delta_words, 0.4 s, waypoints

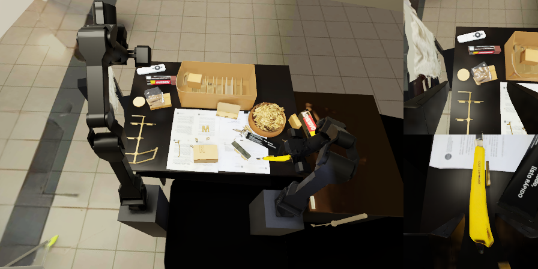R 354 920 368, -46 89 -2, -2 1 100, 34. L -243 601 583, 0 84 55, 100 0 -1, 67. Camera 934, 1 89 46, 100 -1 0

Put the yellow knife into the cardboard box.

R left 1 up 1 tipaway 1 close 7 L right 0 close 1
